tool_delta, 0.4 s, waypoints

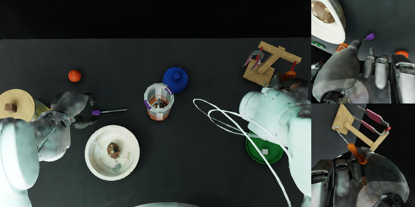R 383 799 281, 5 72 69, -90 -26 34, 13, tips -47 -82 195, -47 -105 196, -26 -72 102, -8 -80 92, 10 -87 83. L -205 897 201, 25 97 5, -18 0 98, 31, tips -45 77 193, -44 116 193, -23 77 100, -6 82 91, 13 89 80. Camera 951, 0 97 24, 100 0 0

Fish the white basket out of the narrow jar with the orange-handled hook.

R503502494500500500487t500500500r500500500 L500500500500500500502t500500500i500500500m500500500r500500500
